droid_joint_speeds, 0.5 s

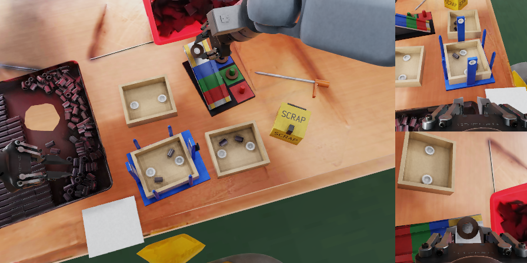R joints 37 63 -86 69 42 -17 -35, 682 -53 122, 37 36 -86, 92 2 40, 34. L joints 111 28 -55 -83 -60 -13 66, 445 292 172, -2 -63 -77, -100 4 -1, 22. Camera 210 80 837, 34 -9 -94, -27 -96 0

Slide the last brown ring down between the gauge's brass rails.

[-0.09, 0.01, 0.05, -0.08, -0.04, 0.02, 0.04, 1.00, 0.00, 0.00, 0.00, 0.00, 0.00, 0.00, 0.00, 0.77]
